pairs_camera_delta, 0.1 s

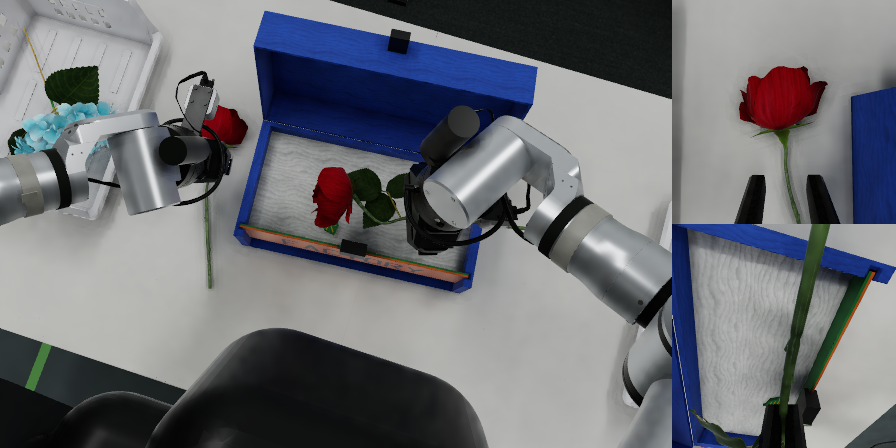R 114 -10 912, -15 20 97, 4 98 -19, 4. L -218 -112 1023, 8 -15 99, 97 23 -5, 31. Camera 1071, 0 -19 -98

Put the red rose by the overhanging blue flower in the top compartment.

R: position x=-40 y=-13 z=+24 rotation rx=+0.1 ry=+1.6 rz=+10.4 grip=-4 | L: position x=+0 y=+0 z=+0 rotation rx=+0.0 ry=+0.0 rz=-0.1 grip=-1
